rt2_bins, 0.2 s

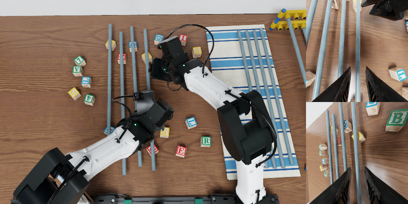R 457 23 80, 41 45 -79, 2 -87 -49, 31. L 294 43 80, 57 -7 -82, 5 -99 12, 31. Camera 17 31 925, 35 0 -94, -1 -100 0

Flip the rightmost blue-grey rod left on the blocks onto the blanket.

0 131 131 123 128 128 128 176 131 129 124 128 129 128 176
